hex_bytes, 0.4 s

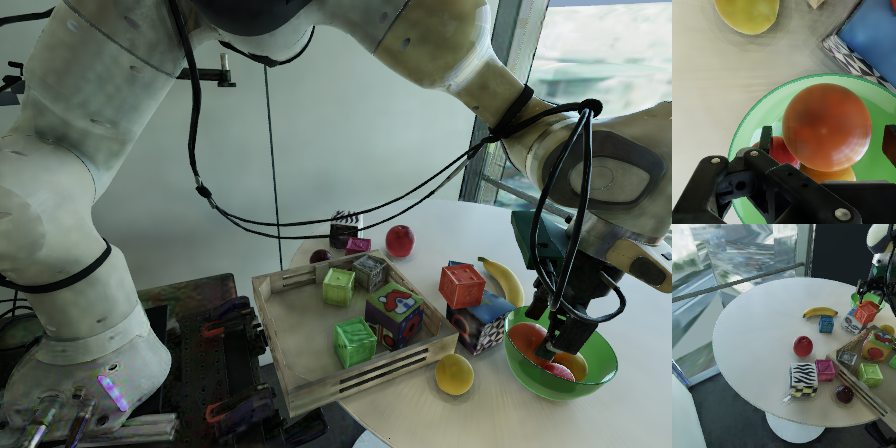R 323 394 371, -17 98 4, 31 1 95, 81. Camera 480, 1 48 88, 100 -2 0

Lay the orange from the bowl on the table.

7FD8008D0800800800135
